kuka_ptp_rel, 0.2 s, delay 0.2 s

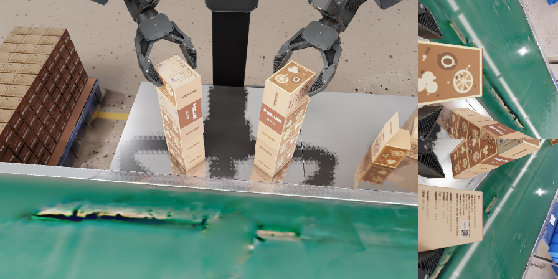R joints -53 -67 36 -134 -115 60 -36, 420 -109 317, 52 49 -70, 68 -73 -1, 93. L joints -60 78 -45 -135 110 56 24, 419 164 315, 54 -46 -71, -65 -76 0, 93. Camera 1001 39 859, -60 -7 -80, -10 99 -2

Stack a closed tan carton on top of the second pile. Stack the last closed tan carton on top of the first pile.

R: PTP_REL {A1 -4.26, A2 -5.21, A3 -3.50, A4 -0.50, A5 -8.86, A6 1.98, A7 -0.02}
R: GRIP(94.6)
L: PTP_REL {A1 -4.29, A2 5.09, A3 4.17, A4 -0.19, A5 6.87, A6 3.69, A7 -2.26}
L: GRIP(94.6)
